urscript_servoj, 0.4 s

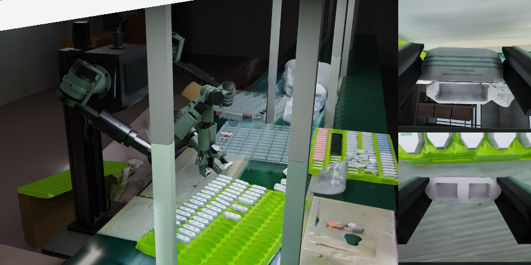R joints 148 -99 -100 -82 20 134 55, 402 -113 78, 0 0 -100, -23 -97 0, 54. L joints 20 91 23 -107 -11 95 55, 434 24 26, 76 -21 -62, 25 97 -1, 62. Camera 938 -1677 846, -32 88 -34, 94 34 0
servoj([2.5884, -1.7192, -1.7505, -1.4350, 0.3469, 2.3430, 0.9559]) # right
rq_move(72) # right
servoj([0.3513, 1.5840, 0.4011, -1.8737, -0.1872, 1.6650, 0.9669]) # left
rq_move(45) # left

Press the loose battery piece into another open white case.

servoj([2.7978, -1.9077, -1.7651, -0.9606, 0.2602, 2.0811, 1.0191]) # right
rq_move(85) # right
servoj([0.3745, 1.5963, 0.4340, -1.8352, -0.1564, 1.6401, 0.9624]) # left
rq_move(57) # left
